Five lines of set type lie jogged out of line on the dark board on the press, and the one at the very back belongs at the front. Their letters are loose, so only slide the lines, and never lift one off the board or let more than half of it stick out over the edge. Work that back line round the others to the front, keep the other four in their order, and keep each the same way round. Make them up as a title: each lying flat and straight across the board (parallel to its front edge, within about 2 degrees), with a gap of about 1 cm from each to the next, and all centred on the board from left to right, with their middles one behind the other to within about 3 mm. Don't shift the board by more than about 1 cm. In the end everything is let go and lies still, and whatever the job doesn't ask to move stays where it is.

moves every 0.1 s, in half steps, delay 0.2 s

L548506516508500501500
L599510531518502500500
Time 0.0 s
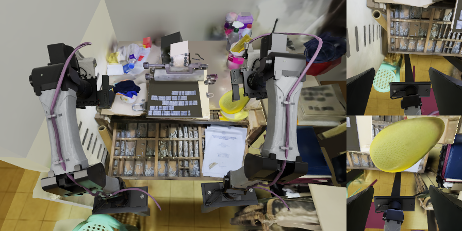C559 R565642352497588547600500506087 L430642345498588547600499506087

L634514541524500501500
L634512539524492499500
L627520546522484501500
L625530552520482501500
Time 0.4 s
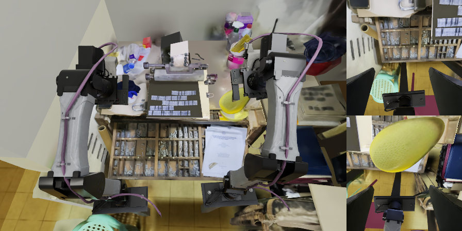C559 R565642352497588547600500506087 L448645352503583555600499496087

L615542551518482502500
L603554547518482502500
L593558544520482502500
L592556542520484502500
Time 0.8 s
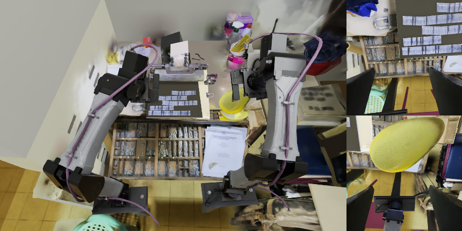C559 R565642352497588547600500506087 L472650360504576565600499495087

L592556542520486504500
L594558542520488504500
L594556542522490505500
L594554542522490503500
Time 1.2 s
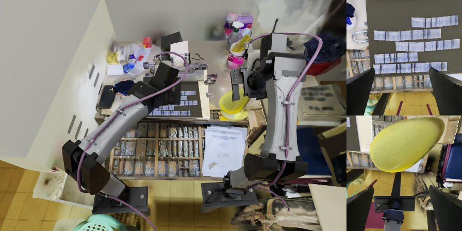C559 R565642352497588547600500506087 L492660367503569573600499496087

L555534529516490504500
L516518514507490505500
L493490509508490501500
L491476507508492497500
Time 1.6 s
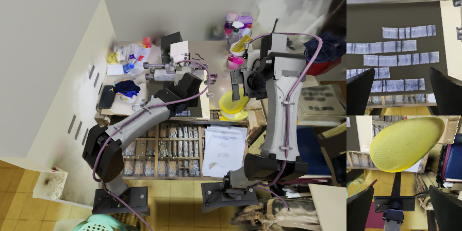C559 R565642352497588547600500506087 L506669372503562578600500496087

L493478507508494497500
L495478505506496497500
L495478505506496497500
L495478505506496497500
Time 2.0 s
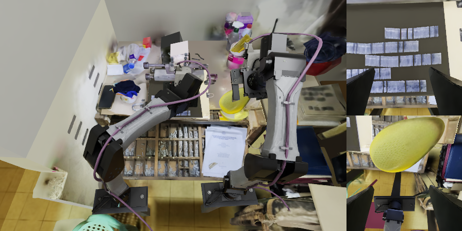C559 R565642352497588547600500506087 L506669372501562579600501498087

L495478505506496497500
L495480505506496497500
L495480505506496497500
L496480503506496497500
L498480504506496497500
L498480504506496497500
L496480503506496497500
L495480505506496497500
L498480504506496497500
L498480504506496497500
L498480504506496497500
L498480504506496497500
L498480504506496497500
L498480504506498497500
L500482504504498497500
L500482502
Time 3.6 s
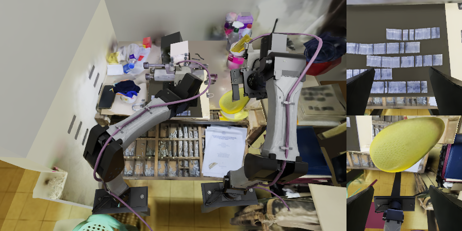C559 R565642352497588547600500506087 L505669373500561579600502499087

L498484502
L498482502
L498484502
L500484502
L498484502
L516514472510502499491
L532546441514504504491
L530570435507504509494
L516574452501500510500
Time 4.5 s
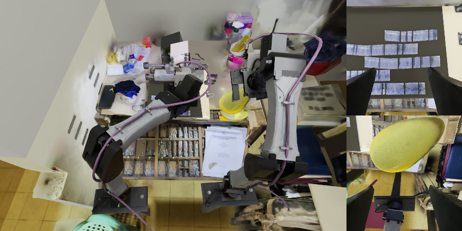C559 R565642352497588547600500506087 L507670371501558581600500498081

L500554482501494506500
L495546493499494506500
L499546492493498505500
L502554486489502505500
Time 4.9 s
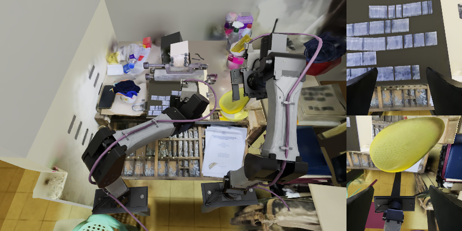C559 R565642352497588547600500506087 L511680363501557582600504496078

L504558482485504504500
L507568477481506506500
L507568477481506506500
L505566478481506506500
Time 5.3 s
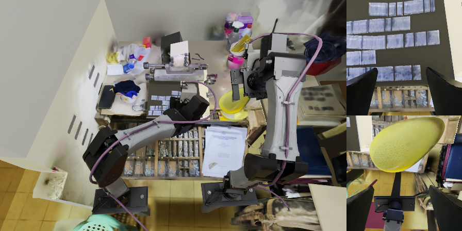C559 R565642352497588547600500506087 L510681363500557582600504497078

L505566478481506506500
L505566478481506506500
L505566478481506506500
L505566478481506506500
L505566476481506506500
L505566478481506506500
L492550483487500506500
L479534487491496507500
L463534491493494509500
L446534493493494509500
L438534494491494509500
L434532498491496509500
L432534497491496509500
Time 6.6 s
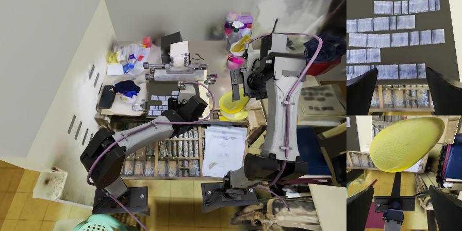C559 R565642352497588547600500506087 L508681363499556583600504498078

L432534496491498511500
L432534496491500511500
L434534494491500511500
L441544491486498512500
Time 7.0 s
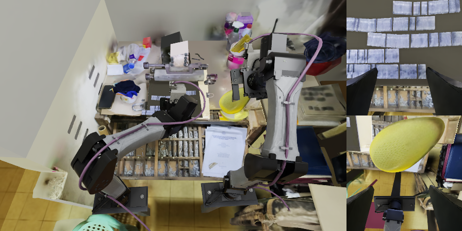C559 R565642352497588547600500506087 L499681363497556583600504501078

L447552489484498514500
L461550489484500514500
L465550488484500514500
L469550488486500512500
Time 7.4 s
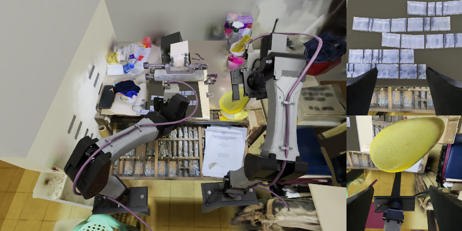C559 R565642352497588547600500506087 L494681364497556583600504502078

L471550488486498512500
L471550488486498514500
L471550488484498514500
L471550488484498512500
